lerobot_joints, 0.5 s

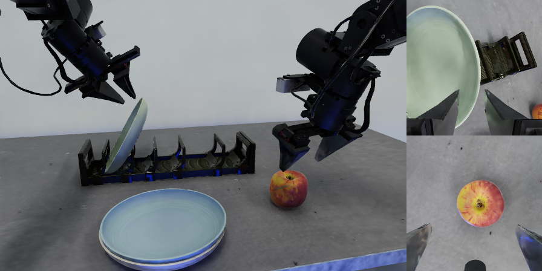R joints 20 72 50 -44 -1 0, 267 -199 105, 37 16 -92, 36 -93 -2, 90. L joints -14 111 103 -45 25 -8, 467 102 195, 40 -55 -73, -35 -83 44, 26. Camera -213 88 314, 93 -21 -29, -22 -98 0
{"right_j1.pos": 20.2, "right_j2.pos": 71.5, "right_j3.pos": 50.1, "right_j4.pos": -44.0, "right_j5.pos": -1.1, "right_j6.pos": -0.1, "right_grip.pos": 100, "left_j1.pos": -14.0, "left_j2.pos": 111.1, "left_j3.pos": 103.0, "left_j4.pos": -45.4, "left_j5.pos": 25.0, "left_j6.pos": -7.8, "left_grip.pos": 28}

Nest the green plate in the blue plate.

{"right_j1.pos": 20.0, "right_j2.pos": 71.2, "right_j3.pos": 49.7, "right_j4.pos": -43.1, "right_j5.pos": 0.0, "right_j6.pos": 0.8, "right_grip.pos": 100, "left_j1.pos": -13.8, "left_j2.pos": 111.1, "left_j3.pos": 103.3, "left_j4.pos": -44.4, "left_j5.pos": 27.7, "left_j6.pos": -7.2, "left_grip.pos": 29}
